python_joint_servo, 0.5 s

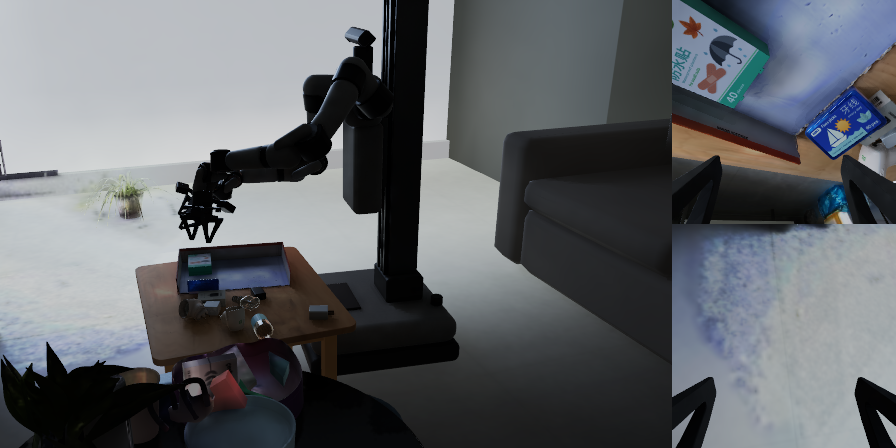R joints 5 13 0 -97 -1 39 1, 600 -281 37, 76 -14 -64, 0 -98 22, 89. L joints -46 34 -56 -89 -53 -12 -82, 547 147 127, 13 26 -96, -57 81 14, 76. Torso joints 301. Base. Camera 573 1972 820, -21 -91 -34, -97 23 0
right.servo_j([0.084, 0.235, 0.006, -1.692, -0.012, 0.685, 0.009])
right.gripper.move(0.089)
left.servo_j([-0.795, 0.591, -0.971, -1.546, -0.923, -0.209, -1.439])
left.gripper.move(0.076)
torso.move(0.301)
base.move(0.000, 0.000, 0.000)

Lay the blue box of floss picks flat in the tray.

left.servo_j([-0.925, 0.509, -1.076, -1.317, -1.195, -0.827, -1.337])
